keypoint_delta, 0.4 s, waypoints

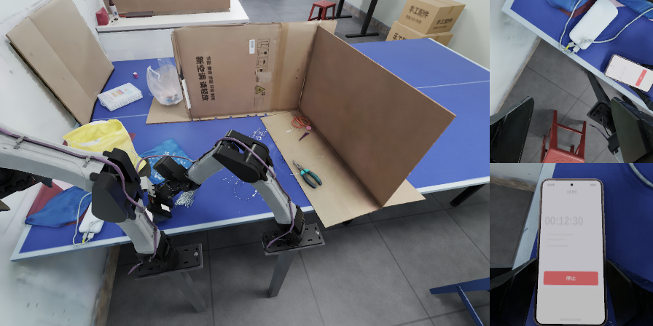R -338 755 431, -78 51 -35, -38 4 92, 76. L -526 463 315, -38 84 39, 71 -1 71, 87. Camera 793, 0 75 67, 100 0 0

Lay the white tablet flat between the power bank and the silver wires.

R492517504478503547513496472 L500500500500500500500500500
